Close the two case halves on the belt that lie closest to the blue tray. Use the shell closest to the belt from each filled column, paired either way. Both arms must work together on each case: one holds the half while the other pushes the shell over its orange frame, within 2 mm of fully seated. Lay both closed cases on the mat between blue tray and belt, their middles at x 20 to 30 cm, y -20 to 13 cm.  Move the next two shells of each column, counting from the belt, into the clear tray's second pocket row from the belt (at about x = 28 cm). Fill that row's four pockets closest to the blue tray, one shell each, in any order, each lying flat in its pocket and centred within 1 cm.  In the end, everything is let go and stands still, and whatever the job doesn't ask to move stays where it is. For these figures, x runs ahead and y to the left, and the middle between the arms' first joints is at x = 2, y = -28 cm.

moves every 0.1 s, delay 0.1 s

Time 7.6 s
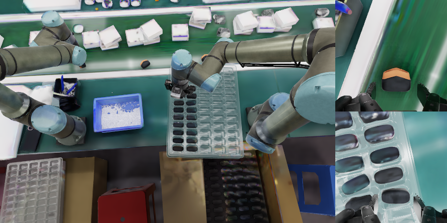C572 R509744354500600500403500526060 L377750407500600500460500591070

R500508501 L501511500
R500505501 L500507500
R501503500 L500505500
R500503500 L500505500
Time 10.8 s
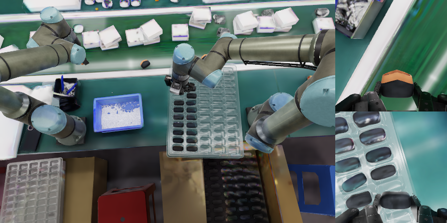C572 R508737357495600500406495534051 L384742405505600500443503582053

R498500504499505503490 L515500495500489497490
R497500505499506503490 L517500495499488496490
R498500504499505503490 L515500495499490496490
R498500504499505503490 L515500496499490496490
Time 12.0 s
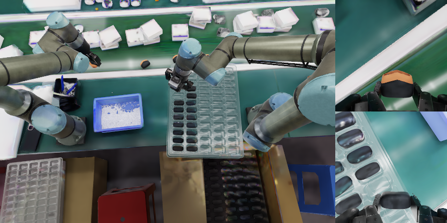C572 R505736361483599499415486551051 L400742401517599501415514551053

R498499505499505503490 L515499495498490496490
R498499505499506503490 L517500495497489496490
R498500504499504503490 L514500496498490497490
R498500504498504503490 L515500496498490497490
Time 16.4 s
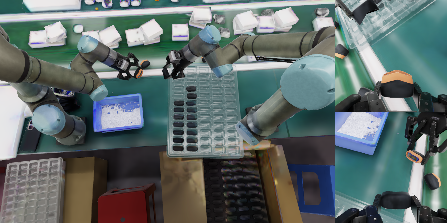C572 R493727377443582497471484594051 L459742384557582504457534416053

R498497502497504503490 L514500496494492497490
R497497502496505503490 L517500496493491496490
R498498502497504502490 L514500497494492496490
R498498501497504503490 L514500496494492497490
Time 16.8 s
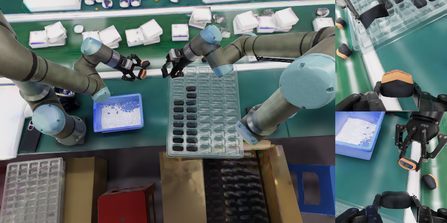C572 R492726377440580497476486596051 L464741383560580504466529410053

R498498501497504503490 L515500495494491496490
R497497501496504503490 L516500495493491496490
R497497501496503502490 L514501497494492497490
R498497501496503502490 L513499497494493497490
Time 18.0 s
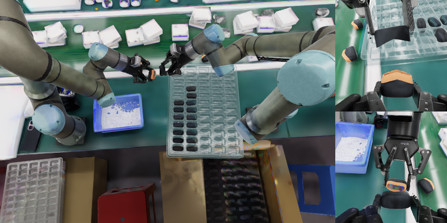C572 R490722378433574496488495599051 L476739380567574504494511401053

R499500501498502501490 L505494498497497498490
R499500501 L505495498497497498490
R499499500498502501490 L504496498497497499490
L504496499497497499490
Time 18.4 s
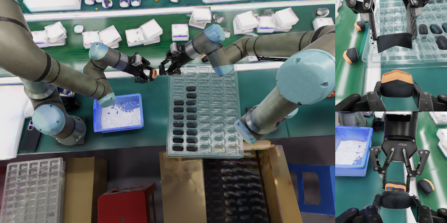C572 R489722379432573496490496599051 L477737379568573504498507400053

R499499500499501501490 L504496499
R499500500499500501490 L503497500499498499490
L503497500499498499490
R500501501499501501490 L502497500498498499490
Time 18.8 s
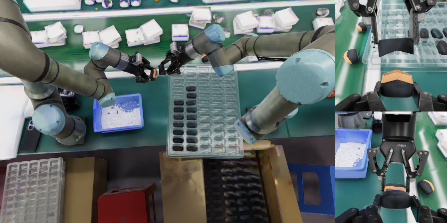C572 R489721379431572496491498600051 L479735379569572505501505400053

hold
R500500500499501501490 L502498499498499499490
L502497499
R500499500499501500490 L502497499498499498490
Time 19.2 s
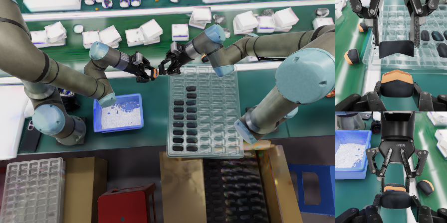C572 R489721379430572496492498600051 L479735379569572504503503400053

R500499500499501500490 L502497499499499499490
R499499501 L502497499498498499490
R499498501499501501490 L502498499
R499498501 L502498500498498499490
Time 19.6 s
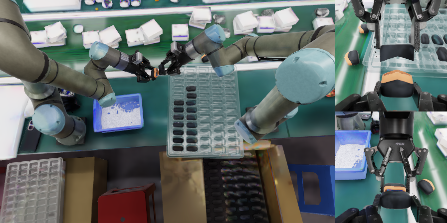C572 R489721379431572496493499600051 L479734378570571504505501400053

R499498500 L502498500
R499499500500501501490 L502498500
hold
hold
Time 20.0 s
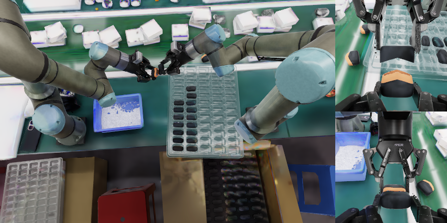C572 R488721379430571496494499600051 L480733378571571504506500400053

hold
hold
R498502500499501501490
R497505500
R497508499498502502490
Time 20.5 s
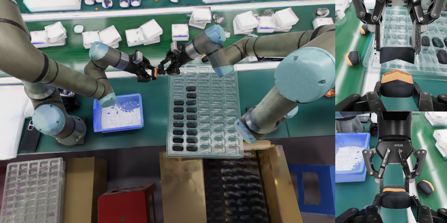C572 R488722379429570496495500600051 L480733378571571504506500400053

R498506499
R497505499
R496504500
R495504500
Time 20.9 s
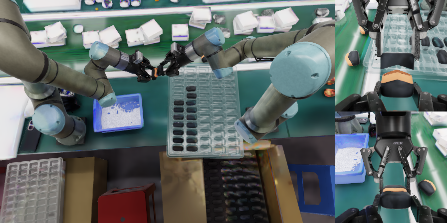C572 R487724379428569496496502600051 L480733378571571504506500400053

R496503500
R497502500
R497502500
R497502500
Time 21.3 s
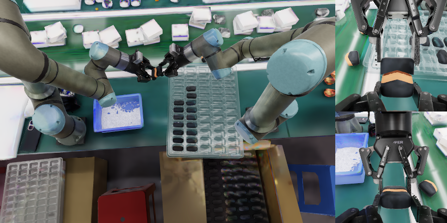C572 R486725379428569496496502600051 L480733378571571504506500400053

R497502500
R497502500
R497502500
R497501500
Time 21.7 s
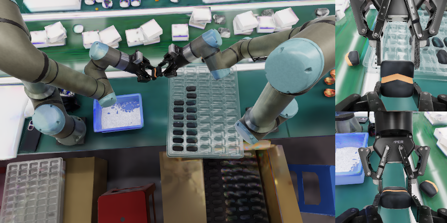C572 R485726378428569496496502600051 L480733378571571504506500400053

R498501500
R498501500
R498502500
R497502500
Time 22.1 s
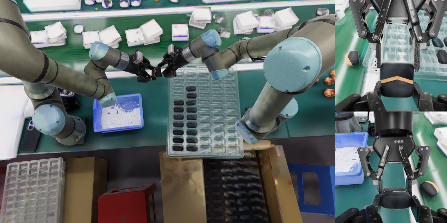C572 R484726378428569496496502600051 L480733378571571504506500400053

R497502500
R498502500
R498501500
R498501500
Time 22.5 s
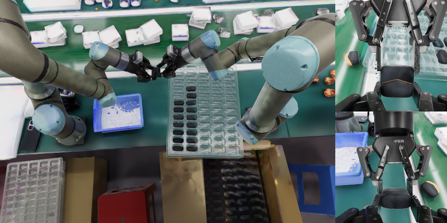C572 R483727378428569496496502600051 L480733378571571504506500400053

R498501500
hold
hold
hold
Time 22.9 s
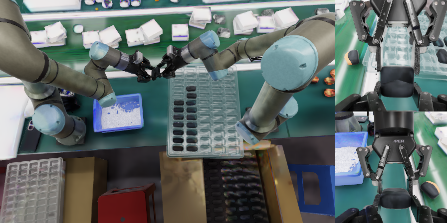C572 R483727378428570496496502600051 L480734378570571504506500400053

hold
hold
L501498500
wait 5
L501498500
hold
R499500500500500500514
R500499500500500500510
R500499500500500500510 L501498500
hold
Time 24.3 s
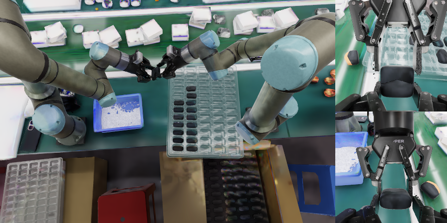C572 R483727378428570496496502600061 L480734378570571504506500400053

R505497500503497498500 L497500500497497501490
R510494500506495497500 L494502499495494503490
R515496499510491494500 L490505498491490506490
R516499498511489493500 L487507497490489507490
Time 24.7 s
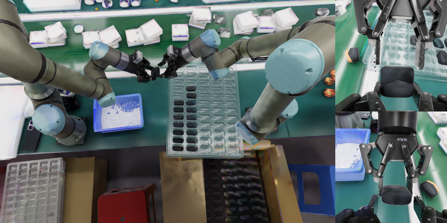C572 R486726378431572496490496599060 L479734378568573504512495401053

R516504496512486492500 L485507496488487508490
R514504496512486493500 L485507496489487508490
R514505495512485492500 L485507496489486508490
R514505495512486492500 L485507497489486508490
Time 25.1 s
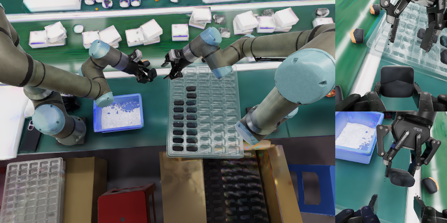C572 R492728376440580496472483594060 L474736376559580503529483406053

R514505495511485492500 L484507497490485508490
R514506495510485492500 L485507497490485508490
R514506495510484492500 L485507496491485508490
R514505495510485492500 L485507496491485508490
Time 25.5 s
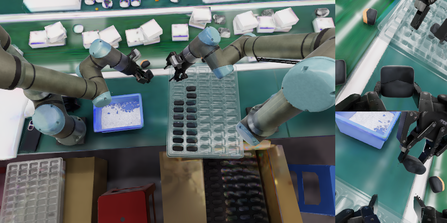C572 R497730375449586496452475584060 L468739375550587503549474416053

R514505495509484492500 L486506497492485508490
R514505495509484492500 L486507497492485508490
R514506496508483492500 L486507497492484509490
R514506495508484492500 L486506497493484509490
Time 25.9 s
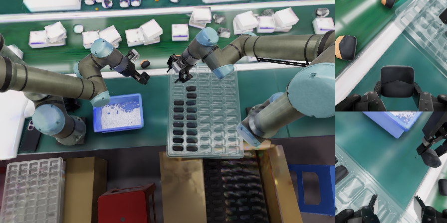C572 R502732373459591497433472569060 L463741373540592502566472430053

R515505495507484492500 L486506497494484508490
R514505495507483492500 L485506497494484508490
R514505496507483492500 L485507496494483508490
R514506496506483492500 L485507497494483509490
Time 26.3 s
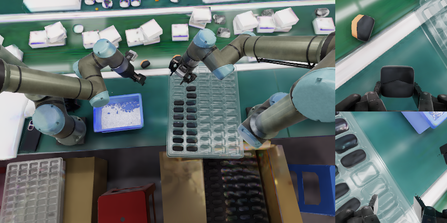C572 R508735371471596498416476548060 L457744372528596501584476451053

R515506495506483492500 L486507497495483508490
R515505495505482491500 L486506497496483508490
R514505495505482491500 L486507496497483508490
R514505496504483491500 L486507497497483509490
